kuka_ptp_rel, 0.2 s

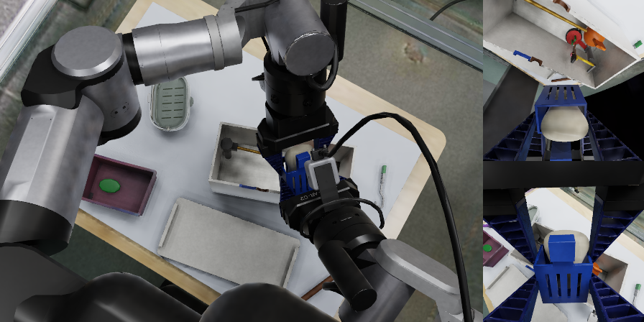R joints -54 -50 75 -126 -21 49 -36, 331 31 245, 43 60 -67, 76 -64 -8, 62. L joints -70 38 -56 -71 98 88 -5, 345 46 259, -33 -29 -90, 76 -64 -7, 65. Camera 149 44 1125, 17 10 -98, 50 -86 0

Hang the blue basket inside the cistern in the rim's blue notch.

R: PTP_REL {A1 -0.01, A2 0.00, A3 -0.01, A4 -0.01, A5 -0.03, A6 -0.01, A7 -0.09}
R: GRIP(21.5)
L: PTP_REL {A1 -0.02, A2 0.07, A3 0.02, A4 -0.16, A5 0.00, A6 -0.06, A7 -0.10}
L: GRIP(24.1)
